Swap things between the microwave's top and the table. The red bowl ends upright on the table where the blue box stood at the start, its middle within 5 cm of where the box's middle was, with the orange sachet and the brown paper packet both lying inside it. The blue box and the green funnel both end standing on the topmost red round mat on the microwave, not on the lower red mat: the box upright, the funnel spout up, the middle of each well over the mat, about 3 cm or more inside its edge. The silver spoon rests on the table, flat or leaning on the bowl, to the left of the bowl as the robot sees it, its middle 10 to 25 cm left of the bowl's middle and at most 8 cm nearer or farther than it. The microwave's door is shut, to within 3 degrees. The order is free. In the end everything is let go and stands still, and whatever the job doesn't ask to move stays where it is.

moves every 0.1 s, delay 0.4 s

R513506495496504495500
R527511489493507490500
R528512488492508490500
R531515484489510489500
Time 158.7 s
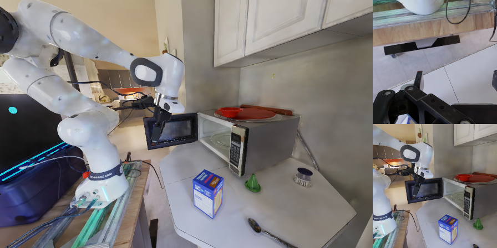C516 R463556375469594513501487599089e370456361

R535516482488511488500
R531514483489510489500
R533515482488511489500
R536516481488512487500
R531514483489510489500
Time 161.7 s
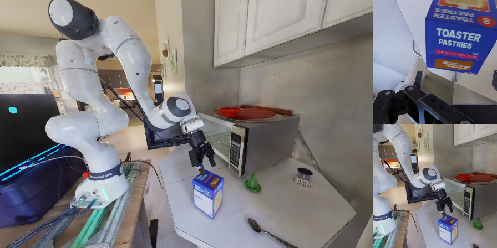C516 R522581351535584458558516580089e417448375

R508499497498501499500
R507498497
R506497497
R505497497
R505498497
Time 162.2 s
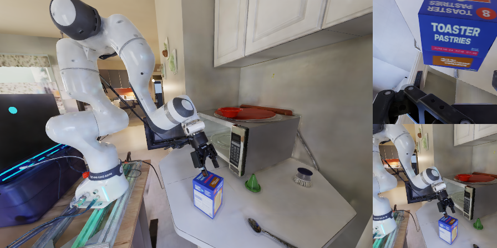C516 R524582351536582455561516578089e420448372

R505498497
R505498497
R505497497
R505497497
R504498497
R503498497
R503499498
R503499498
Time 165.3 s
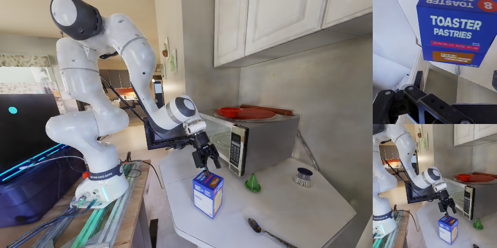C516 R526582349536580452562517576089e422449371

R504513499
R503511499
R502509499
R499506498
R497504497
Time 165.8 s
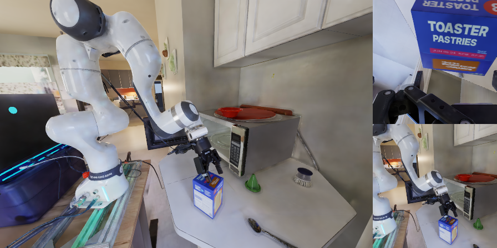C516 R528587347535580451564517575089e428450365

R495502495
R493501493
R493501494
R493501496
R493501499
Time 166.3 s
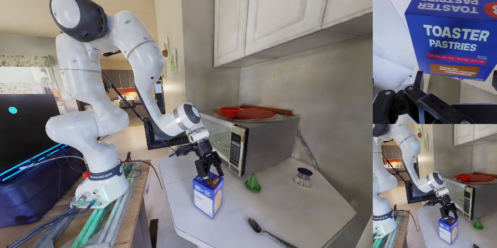C516 R528589346535580452564517575089e431451362

R494501500
R494501501
R494501502
R494501502
R494501502
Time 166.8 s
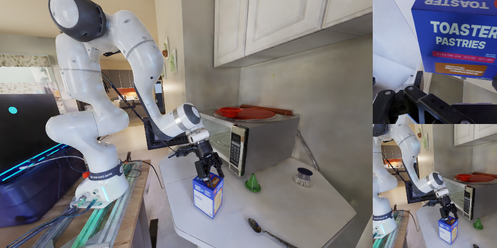C516 R528589344535580451564518574089e431451361

R494501502
R494501502
R495500501
R496499500
R497498500
R497498500
R498498500
R498499499
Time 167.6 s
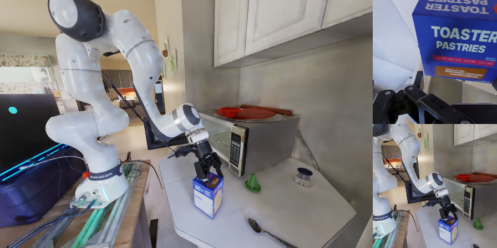C516 R527590345535581453564516575089e431451361

R499499499
R499499499
hold
hold
hold
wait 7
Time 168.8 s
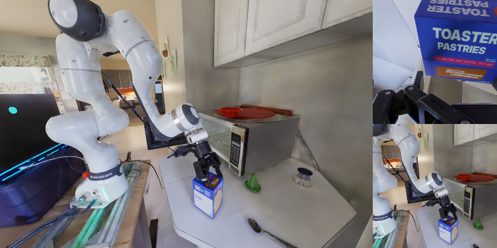C516 R527590345535581452564517575089e430451362

R499501499502501499500
R498501498503501498500
R497502498505502496500
R497502498505503495500
R496503498506503495500
R497504498506503495500
R497505498506503495500
R497506498505503496500
R498507499505503496500
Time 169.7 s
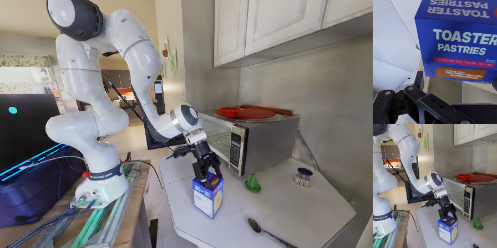C516 R526590344537581455565513575089e429450362

R499509500505503496500
R500510501506502496500
R501511502507502496500
R501511502506502498500
R501510501505502499500
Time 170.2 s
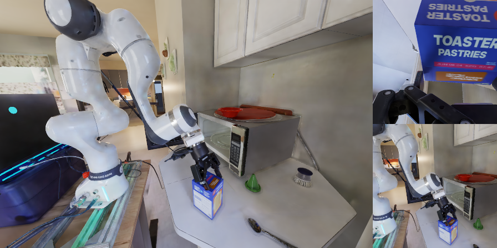C516 R526590344540581457566506575089e429450362

R501509501504502500500
R501508501504501500500
R502508501504501500500
R502508501504501500500
R502508501504501500500
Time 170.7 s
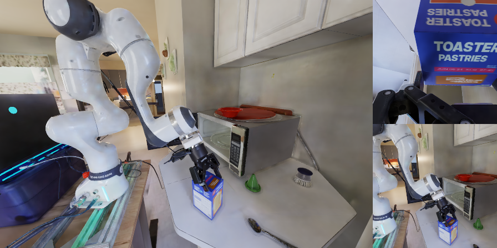C516 R525591344543580459567502574089e429450361

R502508501504502500500
R502508501504502500500
R502507501504502500500
R502507501504502500500
R502507501504501500500
R502507501504501500500
R502507501504501500460
R502507501504501500460
R502507501504502500460
R502508502504502500460
R501508502503502500460
R501508502503502500460
R501508502503502500490
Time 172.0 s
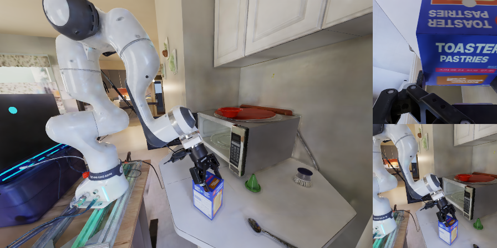C516 R525591344543581460567502575085e429450361

R501508502503502500490
R501508502503502500490
R501508502503502500490
R501493502503502500490
R501477503503502500490
R501461504503501500490
R502446503
R502435500498499498490
R501431499496499497490
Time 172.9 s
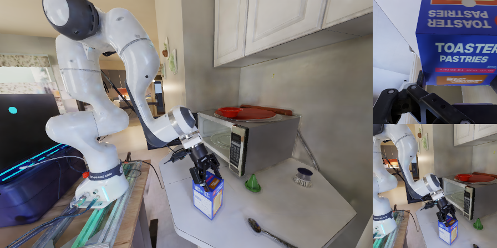C516 R525591344542581460567501574084e428450362

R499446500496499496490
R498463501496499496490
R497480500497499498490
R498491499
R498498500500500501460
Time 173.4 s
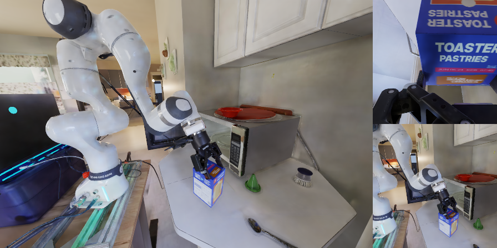C516 R526577345540584463568499573084e417448372

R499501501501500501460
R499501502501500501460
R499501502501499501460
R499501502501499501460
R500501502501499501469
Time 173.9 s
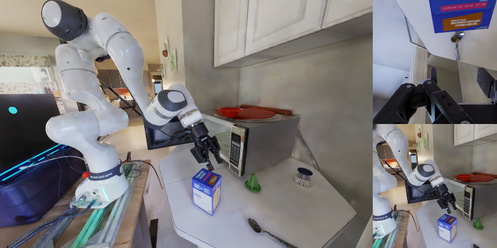C516 R526569345543581461568499573052e409448378

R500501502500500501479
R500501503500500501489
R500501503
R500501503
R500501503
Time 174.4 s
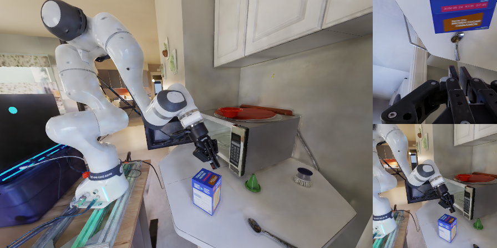C516 R526569345543581461568499574007e409448378

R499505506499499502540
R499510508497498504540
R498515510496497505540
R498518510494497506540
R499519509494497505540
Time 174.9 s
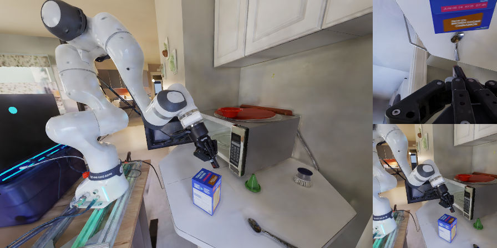C516 R526569345543581461568499574001e409448378

R501519508494498505540
R505513504496500503540
R507511503497500502540
R509509502497500502532
R508510502497500502523
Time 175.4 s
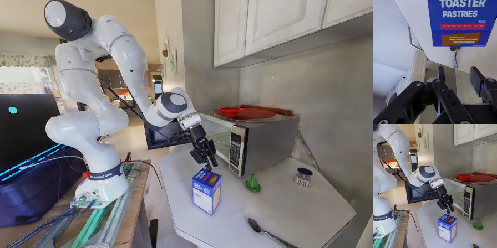C516 R523574350541582459564507577044e411448378

R509507502497500501514
R509507502
R509507502497500501500
R508508502497500501500
R508508503497500501500
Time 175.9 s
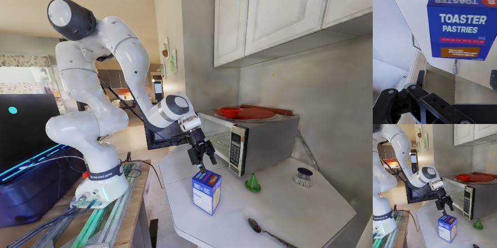C516 R522578352538582457561512578087e414448377

R508506502
R509504501
R509502500
R509501499
R509500499
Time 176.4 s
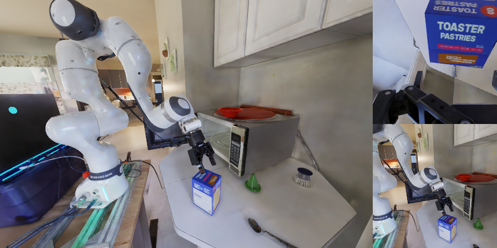C516 R522581353537581455560516579089e416448375

R509500499
R509500499
R508500499
R508501499
R508501499
R508501499
R508500499
R508500499
R507500499
R506501499
R506501498
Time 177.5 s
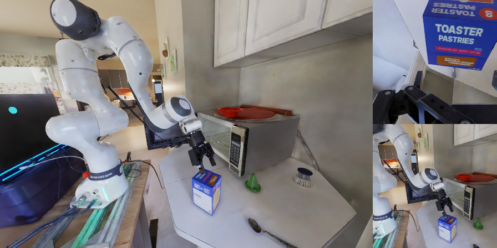C516 R522581353537581455559517579089e418448375

R505501499
R505500499
R505500499
R505500499
R505500499
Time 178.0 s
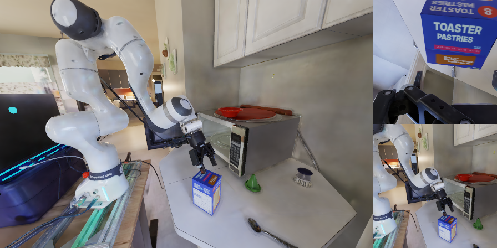C516 R523581353537581454560517578089e418448374

R505500499
R505500499
R505500499
R503501499
hold
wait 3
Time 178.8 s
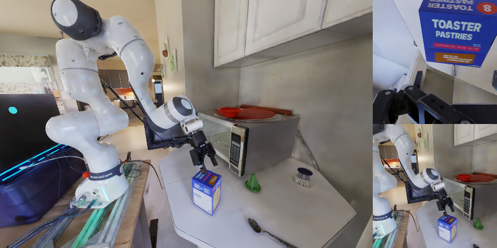C516 R524581353537580454560517578089e419448374

hold
R504508497
R507515495
R507517495
R507520496
R507519497
R507517498
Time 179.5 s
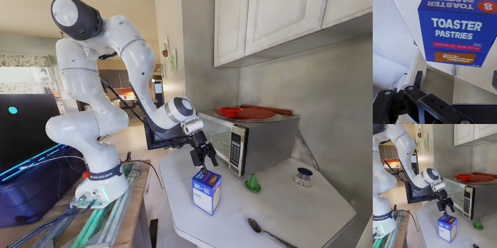C516 R525582352538580453560517578089e420449372

R505514500
R504511500
R502509500
R500506498
R497504497
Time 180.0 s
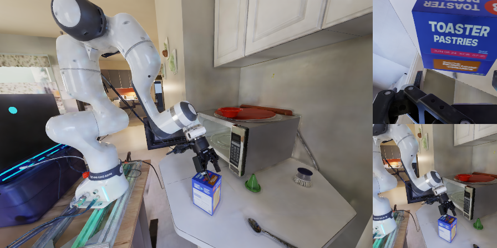C516 R527587350538580453561517578089e427450366

R495502494
R493502493
R493502495
R493502497
R493502499
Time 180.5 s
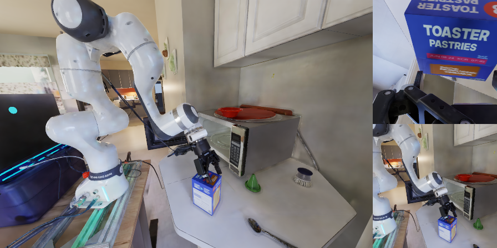C516 R528590350538580453561517578089e430451363

R493502500
R494502501
R495501501
R496500501
R496499500
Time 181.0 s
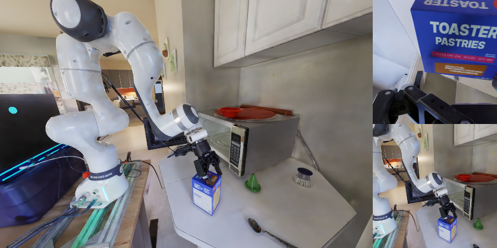C516 R528590348537580453561517577089e430451362

R496499501
R496499501
R496499500
R496499500
R497499500
R497499500
R497499500
R497499500
R496499500501500499500
R495500499503501498500
R494500498504501497500
R494500497504502496500
R494500497504502496500
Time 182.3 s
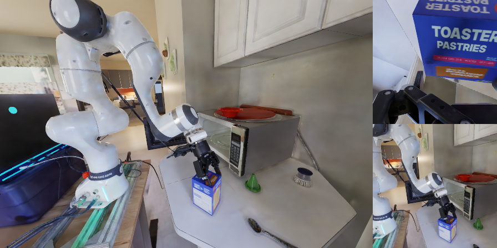C516 R527590348537581454561516578089e430451362

R495500496504503496500
R495502497504503497500
R496503497504503497500
R497505497504502497500
R497507498504501497500
